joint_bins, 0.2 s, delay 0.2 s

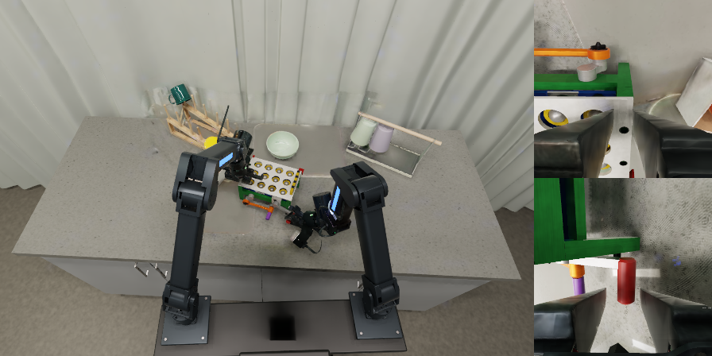R joints 17 134 41 41 -31 -130, 335 -57 37, 33 65 -68, -23 -65 -73, 33. L joints -17 133 96 -42 -1 3, 457 121 122, 16 -5 -99, 35 94 1, 18. Camera -164 44 1059, 56 -2 -83, -3 -100 0

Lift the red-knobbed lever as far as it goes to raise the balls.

129 131 130 131 129 129 76 128 129 129 127 128 127 52
